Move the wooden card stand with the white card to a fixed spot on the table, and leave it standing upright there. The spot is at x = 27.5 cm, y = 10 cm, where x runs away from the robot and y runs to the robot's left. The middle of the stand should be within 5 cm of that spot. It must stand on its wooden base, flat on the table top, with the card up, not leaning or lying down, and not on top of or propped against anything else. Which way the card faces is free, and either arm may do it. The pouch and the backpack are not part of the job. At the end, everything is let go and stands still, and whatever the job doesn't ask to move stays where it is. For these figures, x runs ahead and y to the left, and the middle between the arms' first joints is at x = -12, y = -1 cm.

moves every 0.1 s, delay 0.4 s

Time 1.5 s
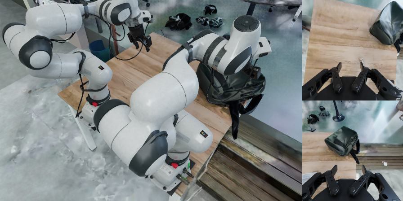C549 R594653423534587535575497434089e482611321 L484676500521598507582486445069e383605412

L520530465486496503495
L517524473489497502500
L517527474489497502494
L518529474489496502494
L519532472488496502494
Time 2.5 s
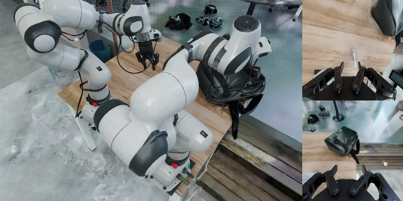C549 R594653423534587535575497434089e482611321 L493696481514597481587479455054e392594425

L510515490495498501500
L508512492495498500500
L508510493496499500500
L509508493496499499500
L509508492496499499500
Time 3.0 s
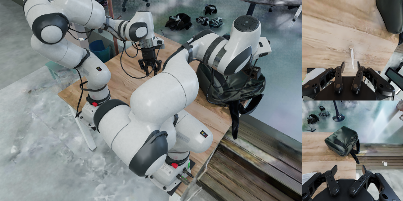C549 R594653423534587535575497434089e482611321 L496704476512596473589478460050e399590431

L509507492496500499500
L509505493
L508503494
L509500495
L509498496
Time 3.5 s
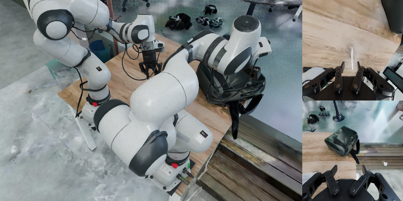C549 R594653423534587535575497434089e482611321 L496708475511595469590478463050e402588434

L509498496
L509497496
L507498497
L505499498
L503500499
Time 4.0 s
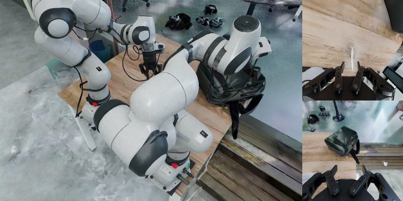C549 R594653423534587535575497434089e482611321 L496709474510594468591478464050e404587436

hold
hold
hold
hold
hold
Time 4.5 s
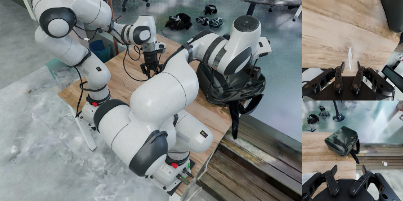C549 R594653423534587535575497434089e482611321 L498709473512594467590476463050e404587436

hold
L494503497501498500500
L489506494501497500500
L489511493501496500500
L489515492501495500500
L492520492501496500500
L494523492501497500500
L497529491
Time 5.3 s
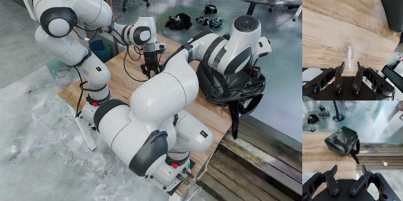C549 R594653423534587535575497434089e482611321 L498710473512593466590476464050e405587436

L499534491
L500532492
L499529493
L498521495
L498514497
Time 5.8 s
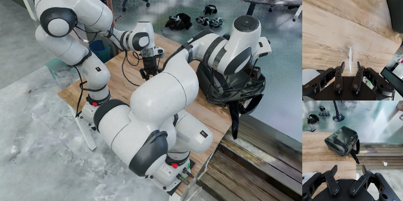C549 R594653423534587535575497434089e482611321 L498716470514594468591475467050e406586438

L497507498500500500460
L498503499501500500460
L498500499501500500460
L498500499501500500468
L498500499501500500484
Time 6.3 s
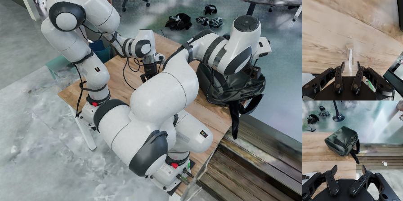C549 R594653423534587535575497434089e482611321 L498725468513594467591476467049e413584443

L498500499500500500491
L498500499
L498500500
L498500500
L498500500e498501494
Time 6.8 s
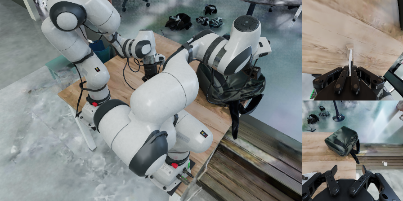C549 R594653423534587535575497434089e482611321 L499725468513594467591476467004e414584443

L498500500e498501494
L497500500
L497500501
L497494501
L496488501
L497474501
L498461502
L499464503
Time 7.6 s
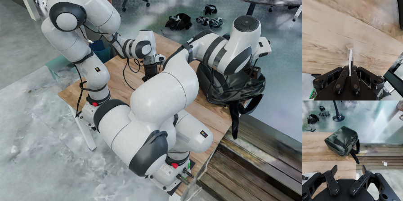C549 R594653423534587535575497434089e482611321 L499725468513594468591476467004e414584442

L499471506
L498482506503499501496
L497491506503499502496
L496496506502499503496
L495497505502500503496
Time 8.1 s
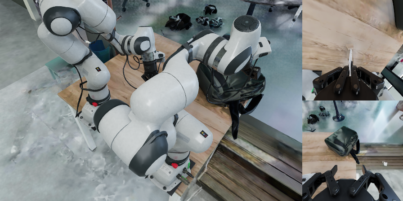C549 R594653423534587535575497434089e482611321 L499718466514593465591474467004e409586438

L496497504
L499496503
L501495502
L502496501
L502497501
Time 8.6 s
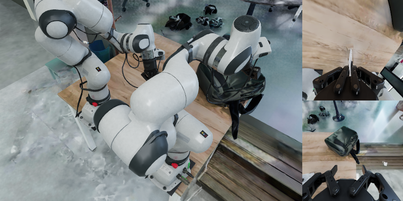C549 R594653423534587535575497434089e482611321 L498716467514594467591475467004e405587435

L502498500
hold
hold
hold
hold
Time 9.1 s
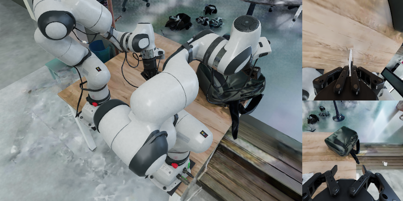C549 R594653423534587535575497434089e482611321 L498715468513594468591476467004e405587435

hold
L505501510
L509500519
L514500532
L519502540
L519505539
L522507541497502501496
L523509542497502501496
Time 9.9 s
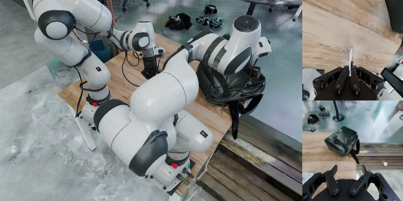C549 R594653423534587535575497434089e482611321 L499714471514594469591476467004e405587435

L522509538497502501496
L522513539497503501496
L522516537498503501496
L521517535498503500496
L517516524498503500496
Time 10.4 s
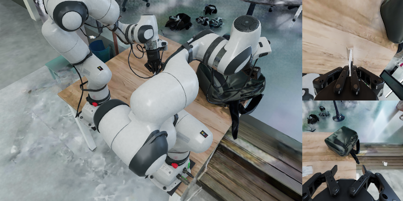C549 R594653423534587535575497434089e482611321 L504712486514594470592476469004e415584443

L514521518498503500496
L511524512499503500496
L509525510500503499496
L508525509500503499496
L507521508
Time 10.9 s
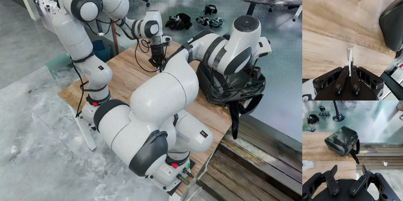C549 R594653423534587535575497434089e482611321 L509714498513594469592477469004e425584454

L507519505
L507519504
L506519502
L506520501
L506520500
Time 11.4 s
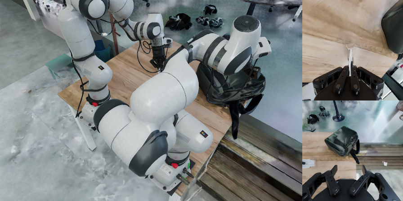C549 R594653423534587535575497434089e482611321 L511719501512594468592477469004e430584460

L506517500
L506514499
L506511499
L506510499
L507509499
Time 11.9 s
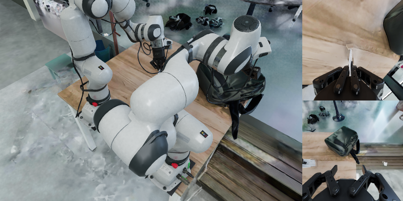C549 R594653423534587535575497434089e482611321 L511723502512594468592478469004e433585462

L506509499
L506509498
L506507497
L506504497
L504503496
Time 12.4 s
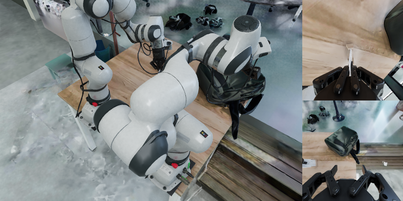C549 R594653423534587535575497434089e482611321 L511724503512594468592477468004e433585463

L502503497
L500503498
L499502498
L499502498
L499502498
